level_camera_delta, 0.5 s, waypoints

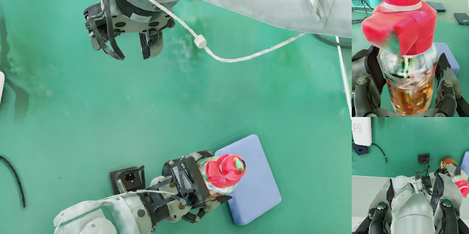R 116 548 266, 2 100 0, 98 -2 19, 56. L 338 747 133, 89 1 45, 45 0 -89, 73. Camera 852, 32 90 28, 94 -33 0

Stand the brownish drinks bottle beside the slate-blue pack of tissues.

R500500500500500500501 L501500498500501500539
